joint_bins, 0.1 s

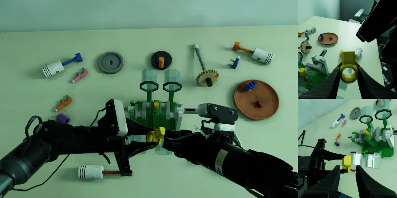R joints 57 65 -52 -12 33 69, 208 -42 282, 53 57 -63, 9 -78 -62, 27. L joints -24 80 -41 -83 49 107, 221 18 234, 14 -89 -43, -98 -20 9, 31. Camera 18 12 855, 44 0 -90, -2 -100 -1

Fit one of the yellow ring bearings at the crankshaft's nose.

121 129 124 142 136 112 72 127 128 127 129 127 127 0
